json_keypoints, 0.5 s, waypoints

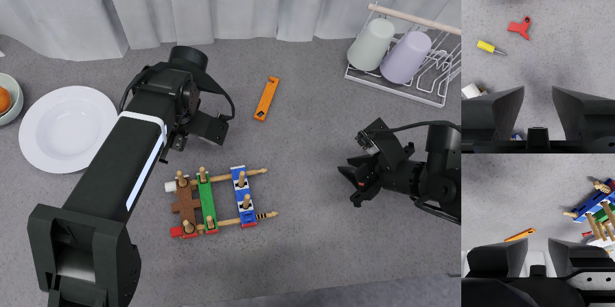R 310 -277 139, 57 39 -72, -38 90 19, 27. L 502 16 109, 29 6 -95, 80 -56 21, 36. Camera 157 6 756, 36 -11 -92, -29 -96 1
{"right": {"points": [242.0, -324.0, 225.6, 319.4, -298.6, 134.3, 301.1, -255.8, 143.1]}, "left": {"points": [466.4, 8.7, 223.3, 524.2, 0.3, 114.7, 478.9, 32.0, 102.9]}}

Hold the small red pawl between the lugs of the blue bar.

{"right": {"points": [242.0, -324.0, 225.6, 319.5, -298.8, 134.2, 301.0, -255.6, 143.1]}, "left": {"points": [507.8, 50.9, 176.0, 558.3, 43.2, 63.7, 529.4, 93.0, 62.0]}}
